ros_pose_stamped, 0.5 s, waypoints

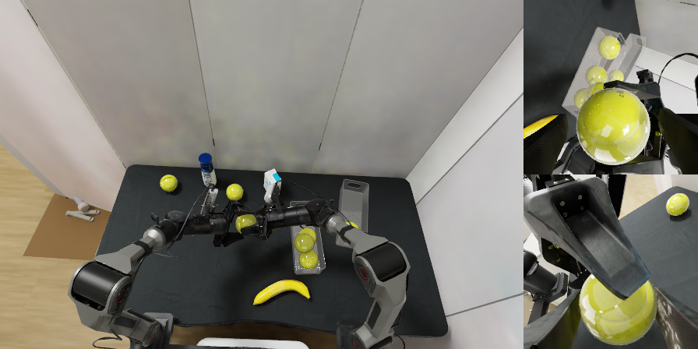R 298 39 195, -3 92 -39, 87 -17 -46, 64. L 298 47 196, 28 -82 -50, 49 -32 81, 92. Camera -91 0 1060, 55 0 -83, 4 -100 2
right_pose: {position: {x: 0.2979, y: 0.0393, z: 0.1947}, orientation: {x: -0.717, y: -0.429, z: -0.268, w: 0.480}}
right_gripper: {position: 0.0640}
left_pose: {position: {x: 0.2979, y: 0.0474, z: 0.1962}, orientation: {x: 0.812, y: 0.299, z: -0.009, w: 0.501}}
left_gripper: {position: 0.0918}

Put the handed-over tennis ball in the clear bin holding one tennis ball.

right_pose: {position: {x: 0.3838, y: -0.1367, z: 0.1794}, orientation: {x: -0.781, y: -0.504, z: -0.252, w: 0.270}}
right_gripper: {position: 0.0486}
left_pose: {position: {x: 0.3974, y: 0.1900, z: 0.1782}, orientation: {x: 0.926, y: 0.188, z: 0.079, w: 0.319}}
left_gripper: {position: 0.0924}
